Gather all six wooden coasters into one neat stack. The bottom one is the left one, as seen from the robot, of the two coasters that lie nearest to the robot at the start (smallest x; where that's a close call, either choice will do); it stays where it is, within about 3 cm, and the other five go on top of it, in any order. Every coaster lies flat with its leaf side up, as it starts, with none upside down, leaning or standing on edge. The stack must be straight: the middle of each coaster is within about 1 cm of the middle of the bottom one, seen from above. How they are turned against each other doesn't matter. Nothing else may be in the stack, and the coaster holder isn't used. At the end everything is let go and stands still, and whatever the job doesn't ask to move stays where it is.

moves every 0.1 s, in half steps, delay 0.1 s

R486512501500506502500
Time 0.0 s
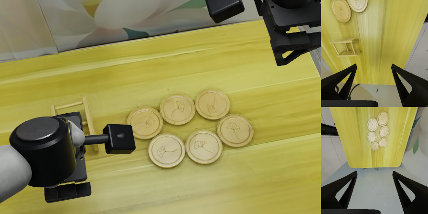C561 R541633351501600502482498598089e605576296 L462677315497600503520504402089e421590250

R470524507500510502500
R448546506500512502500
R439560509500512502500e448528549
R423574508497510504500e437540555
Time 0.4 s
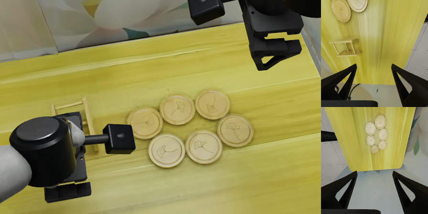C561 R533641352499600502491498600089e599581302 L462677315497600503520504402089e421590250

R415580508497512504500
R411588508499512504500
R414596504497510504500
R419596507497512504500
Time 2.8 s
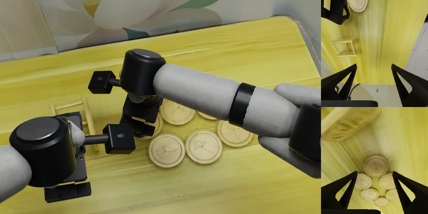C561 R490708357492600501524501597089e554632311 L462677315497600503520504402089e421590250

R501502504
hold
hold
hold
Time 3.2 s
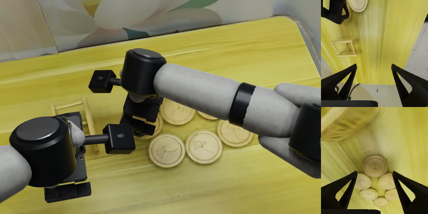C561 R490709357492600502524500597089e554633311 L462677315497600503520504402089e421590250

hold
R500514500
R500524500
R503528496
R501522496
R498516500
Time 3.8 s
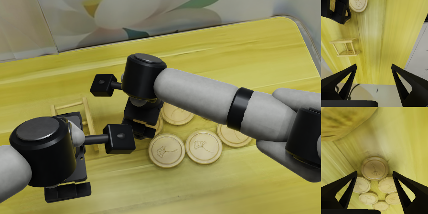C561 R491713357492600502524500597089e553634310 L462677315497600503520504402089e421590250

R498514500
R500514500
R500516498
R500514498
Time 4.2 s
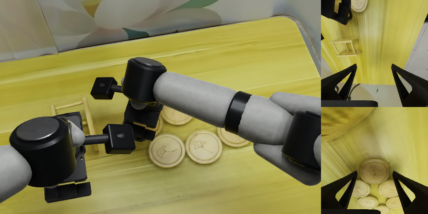C561 R491716357492600502524500597089e553635310 L462677315497600503520504402089e421590250

R500508498
hold
hold
hold
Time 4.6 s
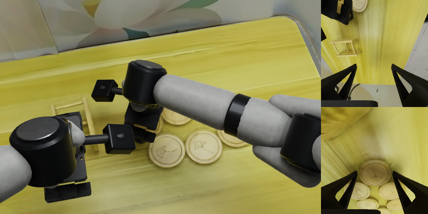C561 R491717357492600502524500597089e552636309 L462677315497600503520504402089e421590250

R500500502502500500472
R500500500500500500472
R500500500500500500484
R498498498500500500484
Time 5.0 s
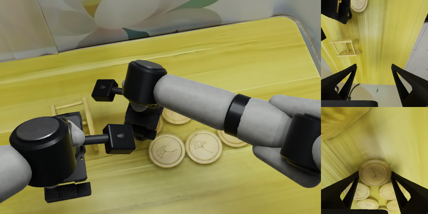C561 R491717357492600502525500597078e553635309 L462677315497600503520504402089e421590250

R498500498500500500484
R496490499
R492478500
R494460497500492500490
R499444494500484502490
R534456472498482500490
R574478455499484496490
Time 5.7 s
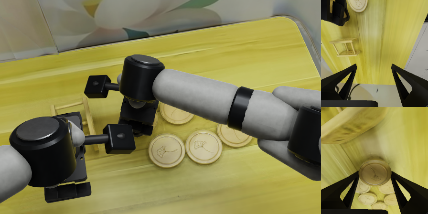C561 R489707356489599504515498599078e558633311 L462677315497600503520504402089e421590250

R581500448497484495490
R574510455495486495490
R548510470496484497490
R528508479496482499490
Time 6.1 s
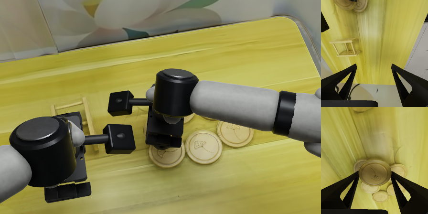C561 R501708348491600502506499600078e571632310 L462677315497600503520504402089e421590250

R514502488498488500490
R507498495
R503498494
R501500494
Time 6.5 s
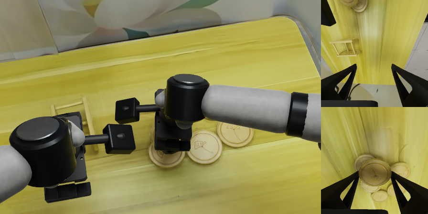C561 R503709347491600501499499600078e575630310 L462677315497600503520504402089e421590250

R501500492
R503500493
R503500493
R501498494
R503500494
R503500494
R503500494
R503500493
R503500494
R503498494
R503498496
R501508486
R498516477
R497518475
R498518477
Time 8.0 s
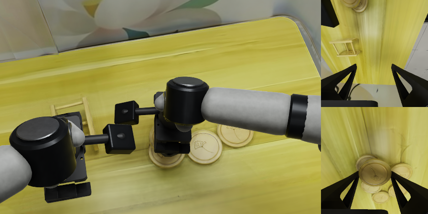C561 R503710345491600500499499600078e575631310 L462677315497600503520504402089e421590250

R497512481
R496508487
R498510489
R498512491
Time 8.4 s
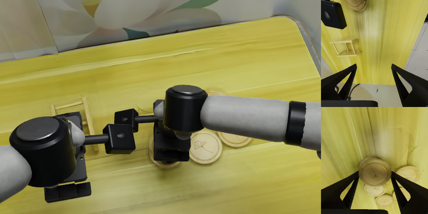C561 R503713342491600500499500600078e575633309 L462677315497600503520504402089e421590250

R498516489
R498514489
R503510493
R501504496
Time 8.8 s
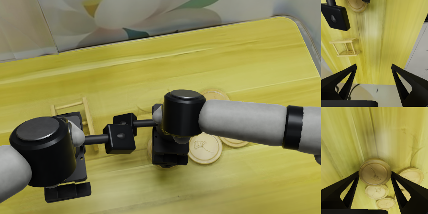C561 R502714341490600500499500600078e574634308 L462677315497600503520504402089e421590250

hold
R501502496
R502502498
R502502498
R502502498
R503502496
R502502498
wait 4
R500502498500500500514
R500502498500500500512
R500502498500500500510
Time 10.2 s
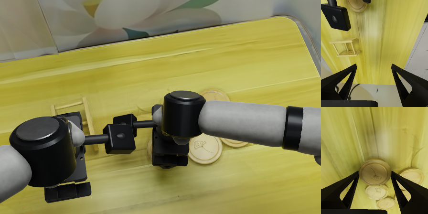C561 R502714341491600500498500600084e574634308 L462677315497600503520504402089e421590250

hold
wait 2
R500484500
R500470500
R527464509498506500500
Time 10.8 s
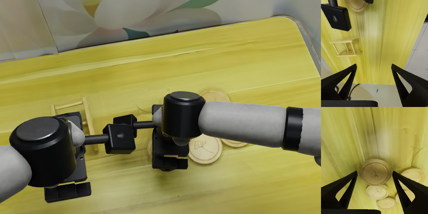C561 R502713341491600501498499600089e576634308 L462677315497600503520504402089e421590250

R556466519498514500500
R582482528498518498500
R588492529498518498500
R589498527498516500500
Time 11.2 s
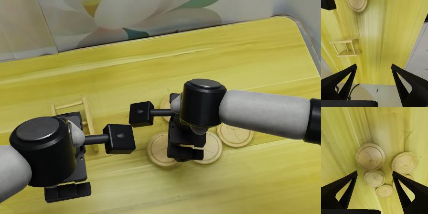C561 R512708344491600501506499600089e583631308 L462677315497600503520504402089e421590250

R587500525498516500500
R585502522498516500500
R583500526500516502500
R573504522500516502500
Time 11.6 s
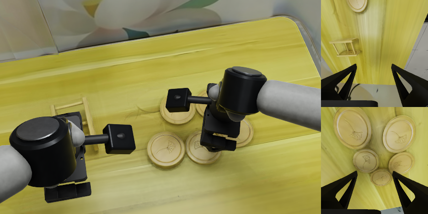C561 R531708350492600502518499598089e594629304 L462677315497600503520504402089e421590250

R566510518498516500500e531488487
R531516506498508502500e513496494
R513518507
R501510504
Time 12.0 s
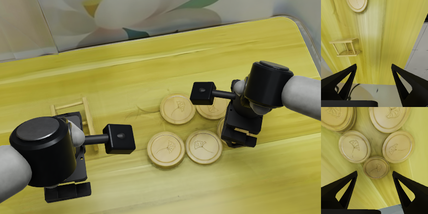C561 R539711352492600502524500597089e599628302 L462677315497600503520504402089e421590250

R502504502
R499496506
R499496506
R499496506
R499498504
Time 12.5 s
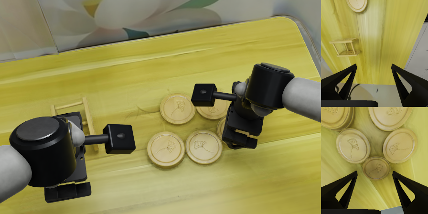C561 R539712352492600502525500597089e599628302 L462677315497600503520504402089e421590250

hold
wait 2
R500508502
R500516502
R500518500
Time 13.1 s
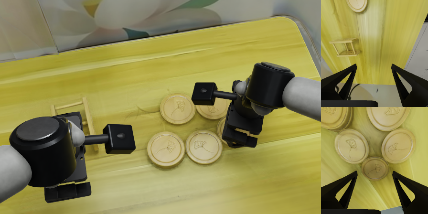C561 R540713353491600502525500597089e599628302 L462677315497600503520504402089e421590250

R498516498
R498516500
R498516502
R498514502
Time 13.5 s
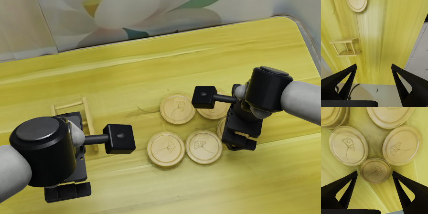C561 R540716353491600502525501597089e598630301 L462677315497600503520504402089e421590250

R498506502
hold
hold
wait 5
R500502498500500500473
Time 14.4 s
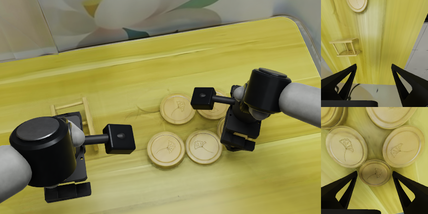C561 R539717353491600502525500597089e597631301 L462677315497600503520504402089e421590250

R500502498500500500473
R500500498500500500484
R500500500500500500485
R500500498500500500485
R505490497
R511478498
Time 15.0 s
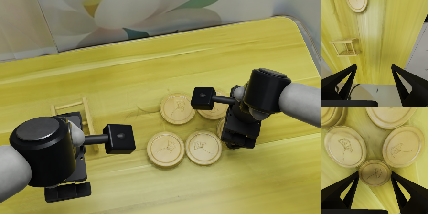C561 R539717353491600502525500597078e598630302 L462677315497600503520504402089e421590250

R505462497500488500490
R497450495498478498490
R458454486498472500490
R428464480500470500490
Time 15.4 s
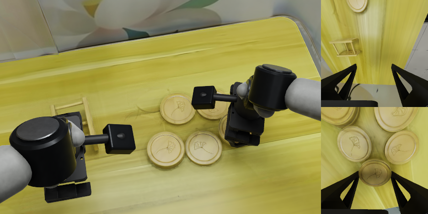C561 R539711352492600501516500599078e598626303 L462677315497600503520504402089e421590250

R408482468500468502490
R400490467500468502490
R406494472500470500490
R408494472498470500490
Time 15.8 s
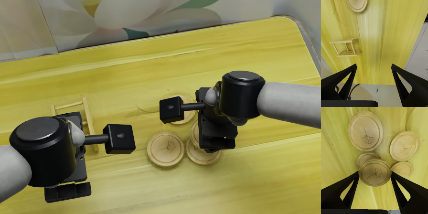C561 R522708346491600500495500600078e591624307 L462677315497600503520504402089e421590250

R419496475498470500490
R433496479500470500490
R460502486500472500490
R478506490498472500490
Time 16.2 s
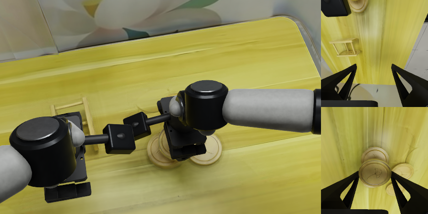C561 R505708341490600498472499596078e581623311 L462677315497600503520504402089e421590250

R495504495498484498490
R502500498500494498490
hold
hold
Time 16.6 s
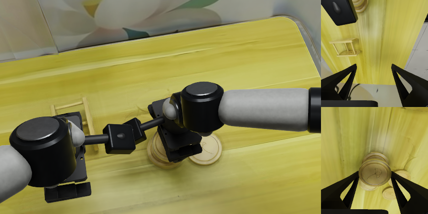C561 R504709341491600497466499594078e580623311 L462677315497600503520504402089e421590250

R503500496
R503500496
hold
hold
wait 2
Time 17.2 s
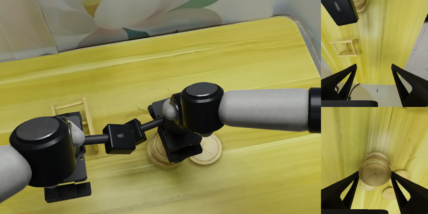C561 R505709341491600497465500594078e580622311 L462677315497600503520504402089e421590250

hold
R496504499
R490510498
R487512495
R489510494
R493514493
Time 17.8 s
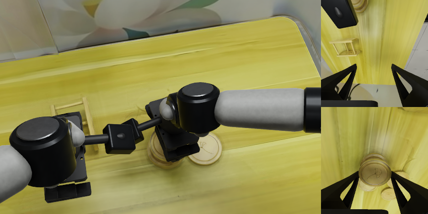C561 R503709342492600498465499594078e578623312 L462677315497600503520504402089e421590250

R495516495
R495518495
R495514495
R497508495
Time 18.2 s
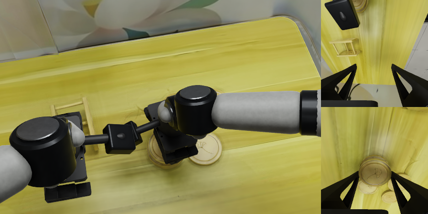C561 R503712341492600497465500594078e577624311 L462677315497600503520504402089e421590250

R497506495
R496504497
R496504497
R496504497
R496504497
R496504497
R498504498
hold
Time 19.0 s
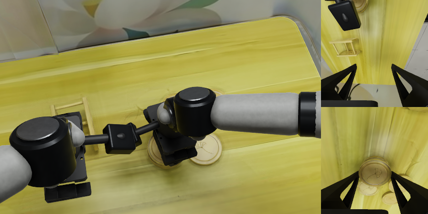C561 R502712341492600497465500594078e577625311 L462677315497600503520504402089e421590250

hold
hold
hold
R500500500500500500514
R500500500500500500513
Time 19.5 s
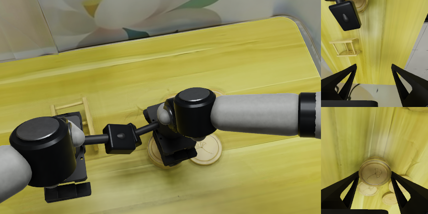C561 R502712341491600497465500594079e577625311 L462677315497600503520504402089e421590250

R500500500500500500510
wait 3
R500486500
R500470500
R528464503501498496500
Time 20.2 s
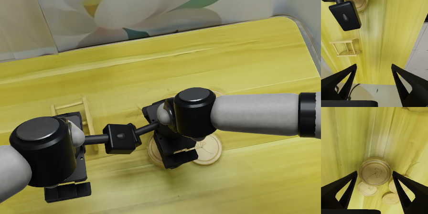C561 R501711341491600498464499593089e579623311 L462677315497600503520504402089e421590250

R559464509501496492500
R587484512500494488500
R589496513500494490500
R575512510502494490500
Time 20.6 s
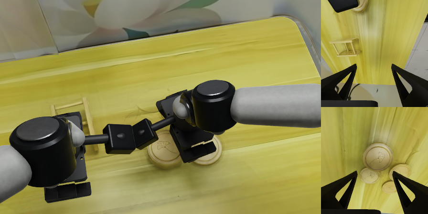C561 R512707342495600499460499592089e584618311 L462677315497600503520504402089e421590250

R564522508504494491500
R533522506501496496500
R513520508
R505510507
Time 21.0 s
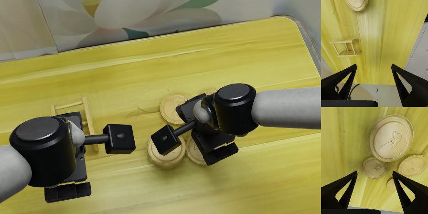C561 R522712343500600499456501590089e589616309 L462677315497600503520504402089e421590250

hold
R495496505
R497496506
R497494506
R497496506
R497496506
R497496506
R497494506
R497496506
R497496504
R497496504
R497496504
R498504502
R498512502
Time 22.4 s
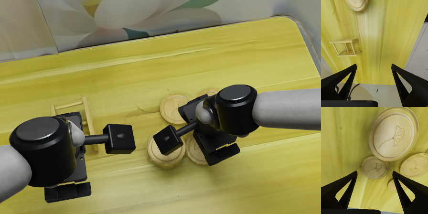C561 R523713343500600499457501590089e588617309 L462677315497600503520504402089e421590250

R498518500
R498516500
R496514499
R498514500
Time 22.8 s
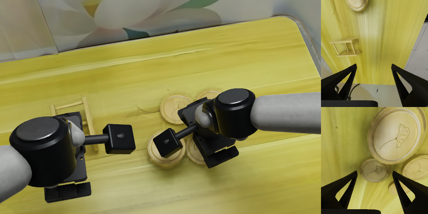C561 R522716343500600499457501590089e588619309 L462677315497600503520504402089e421590250

R498512500
R498506500
hold
hold
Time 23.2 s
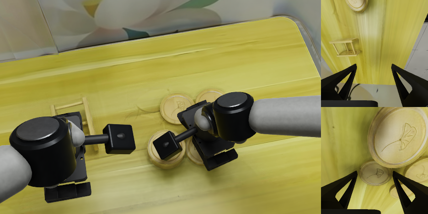C561 R522718342500600499457501590089e587620309 L462677315497600503520504402089e421590250

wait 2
R500500502502500500472
R500500502502500500472
R500500500500500500484
R500500500500500500484
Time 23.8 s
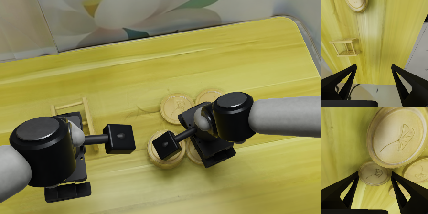C561 R522718343500600500457500590078e588620309 L462677315497600503520504402089e421590250

R500500500500500498484
R506488499
R511478498
R513458498498496500490
R514446501498494498490
R499434496498492498490
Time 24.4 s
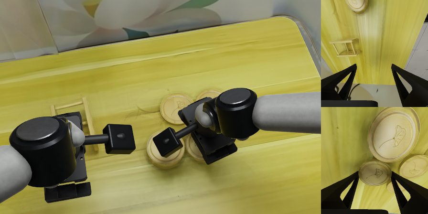C561 R523711344499600502454498589078e589616309 L462677315497600503520504402089e421590250

R481428492496490497490
R447454490496490497490
R420484491498490498490
R416510482498488500490
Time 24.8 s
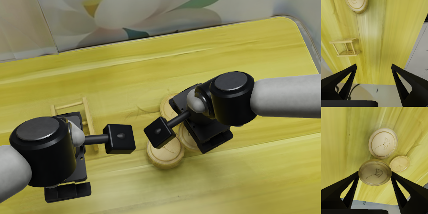C561 R515701343500600501449499586078e587611311 L462677315497600503520504402089e421590250

R437522486498490500490
R474530487496492497490
R494530489496490497490
R504518491496494497490
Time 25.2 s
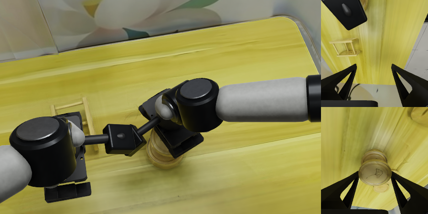C561 R504705342499600501442498582078e578615313 L462677315497600503520504402089e421590250

R505508493
R505502495
R505502495
R505504495
R503502494
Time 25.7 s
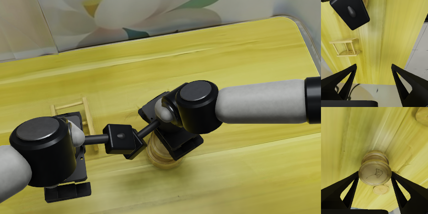C561 R504706342499600501442499582078e577616313 L462677315497600503520504402089e421590250

R503502496
R503502496
R503502496
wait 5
R496506499
R494510499
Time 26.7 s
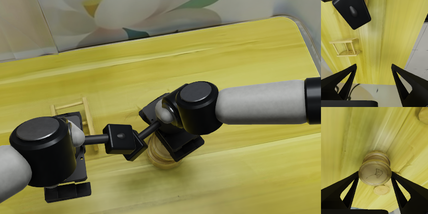C561 R504706341500600500442500581078e577616313 L462677315497600503520504402089e421590250

R491514496
R490514498
R490516498
R492514500
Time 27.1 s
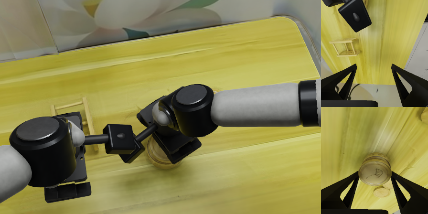C561 R503709341500600499442501582078e576618313 L462677315497600503520504402089e421590250

R494508499
R496502501
R495500503
R495500503
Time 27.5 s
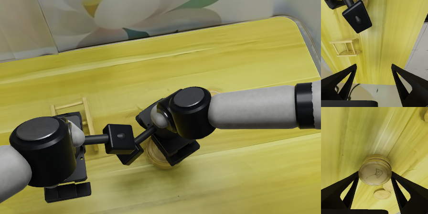C561 R503710340501600499442501582078e575619313 L462677315497600503520504402089e421590250

R498502502
R498500502
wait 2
R497502504
R497500504
hold
R498500502
hold
R498500502502500500514
R498500502502498500513
R496500501502498502511
R495498503
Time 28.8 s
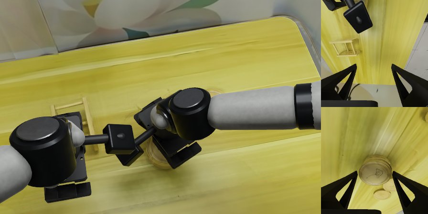C561 R503710340501600499442501581089e575619313 L462677315497600503520504402089e421590250

R497500504
R497500504
R497498504
R497484504
R497468504
R504462531
